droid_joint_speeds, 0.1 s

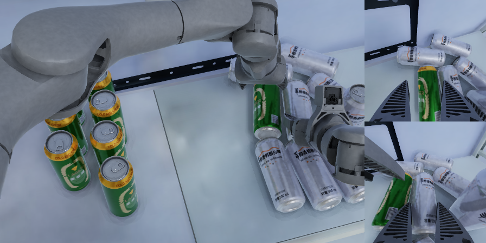R joints 20 -45 -152 -119 119 25 -43, 603 -194 52, 70 3 -71, 5 -100 0, 63. L joints -2 9 104 -63 -147 24 49, 661 -95 98, 41 -19 -89, -7 -98 17, 83. Camera 24 36 826, 57 6 -82, 10 -100 0

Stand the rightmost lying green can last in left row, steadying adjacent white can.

[0.00, 0.00, 0.00, 0.00, 0.00, 0.00, 0.00, 0.82, 0.08, -0.16, 0.02, 0.33, 0.00, 0.11, -0.11, 0.30]
